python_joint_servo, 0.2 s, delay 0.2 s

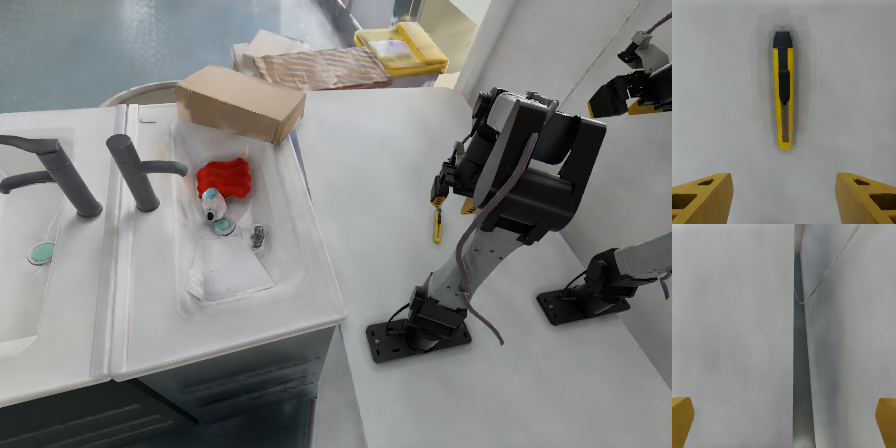R joints -13 78 96 -83 -5 -12, 279 -243 293, 44 -1 -90, 1 -100 2, 94. L joints -31 95 70 -69 0 -5, 237 53 91, -5 3 -100, -43 -90 -1, 50. Camera -166 470 652, 56 -22 -80, -22 -97 11
right.servo_j([-0.222, 1.358, 1.683, -1.448, -0.080, -0.209])
right.gripper.move(0.094)
left.servo_j([-0.542, 1.654, 1.219, -1.196, 0.004, -0.091])
left.gripper.move(0.050)

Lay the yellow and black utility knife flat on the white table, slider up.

left.servo_j([-0.543, 1.620, 1.263, -1.225, -0.001, -0.092])
